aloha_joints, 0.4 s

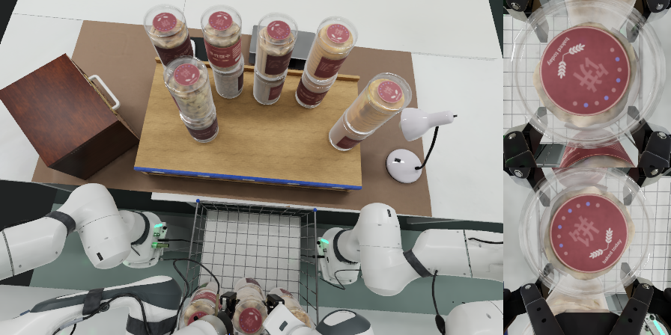R joints 89 -48 42 -159 26 134 19, -228 -87 160, -2 32 -95, 100 0 -2, 83. L joints -61 -49 -63 -145 -46 130 0, -229 -6 165, -1 -33 -94, -100 -1 2, 82. Camera 2 -1 970, 27 -2 -96, 8 -100 4
[-1.059, -0.852, -1.094, -2.538, -0.803, 2.260, 0.002, 0.93, 1.546, -0.837, 0.735, -2.781, 0.454, 2.334, 0.340, 0.94]

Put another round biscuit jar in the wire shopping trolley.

[-1.069, -0.859, -1.099, -2.571, -0.820, 2.327, 0.019, 0.80, 1.539, -0.854, 0.751, -2.810, 0.456, 2.404, 0.336, 0.82]
